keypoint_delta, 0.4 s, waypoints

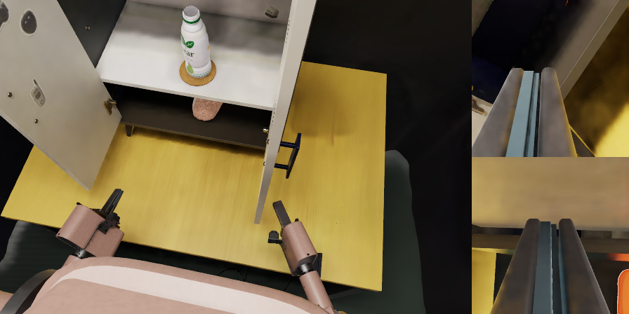R 107 878 263, -32 14 94, -3 -99 14, 0. L -303 876 296, 33 15 93, 50 81 -30, 0. Camera 1132, 0 91 42, 100 0 0

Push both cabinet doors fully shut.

R500500500 L359504513527500486544493482
